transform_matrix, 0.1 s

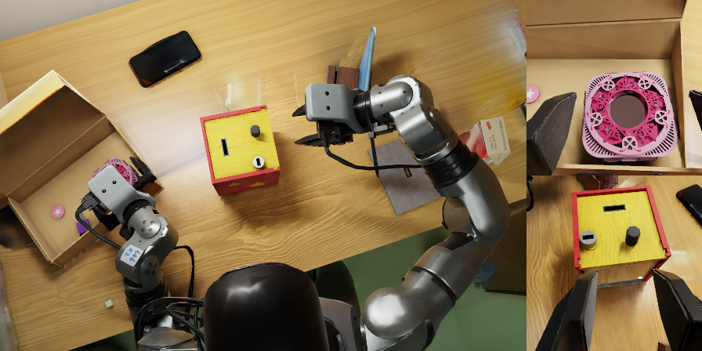R 305 -80 195, 7 78 -62, 100 -10 0, 36. L 297 242 73, 71 46 -53, 54 -84 0, 81. Camera 97 10 942, 19 -3 -98, -15 -99 0
right matrix: 0.061 0.995 0.074 0.305 0.618 -0.095 0.781 -0.080 0.784 -0.002 -0.621 0.195; gripper: 0.036
left matrix: 0.449 0.544 0.709 0.297 0.291 -0.839 0.459 0.242 0.845 0.000 -0.535 0.073; gripper: 0.081

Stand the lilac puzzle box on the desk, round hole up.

right matrix: 0.061 0.995 0.073 0.305 0.618 -0.095 0.781 -0.080 0.784 -0.002 -0.621 0.195
left matrix: 0.436 0.559 0.705 0.305 0.300 -0.829 0.472 0.249 0.849 0.006 -0.529 0.049; gripper: 0.082
